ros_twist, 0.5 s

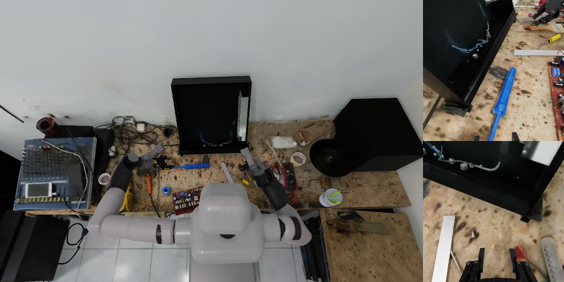R 430 -146 81, 63 20 -75, 35 -94 4, 36. L 432 301 130, 28 -64 -72, -91 -41 0, 49. Camera -112 46 1345, 49 0 -87, -2 -100 -2

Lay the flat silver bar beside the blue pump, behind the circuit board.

right_twist: {linear: {x: -0.112, y: 0.126, z: -0.070}, angular: {x: 0.02, y: -0.01, z: 0.01}}
right_gripper: {position: 0.036}
left_twist: {linear: {x: 0.000, y: 0.000, z: 0.000}, angular: {x: 0.00, y: 0.00, z: 0.00}}
left_gripper: {position: 0.050}
